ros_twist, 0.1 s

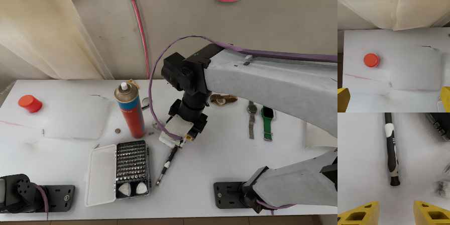R 171 -113 90, -24 17 -96, 54 84 2, 34. L 279 352 306, 46 0 -89, -2 -100 0, 94. Camera 10 -69 541, 45 -1 -89, -2 -100 1

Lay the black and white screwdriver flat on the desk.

right_twist: {linear: {x: -0.008, y: 0.003, z: -0.007}, angular: {x: 0.00, y: 0.00, z: 0.00}}
right_gripper: {position: 0.034}
left_twist: {linear: {x: 0.000, y: 0.000, z: 0.000}, angular: {x: 0.00, y: 0.00, z: 0.00}}
left_gripper: {position: 0.094}
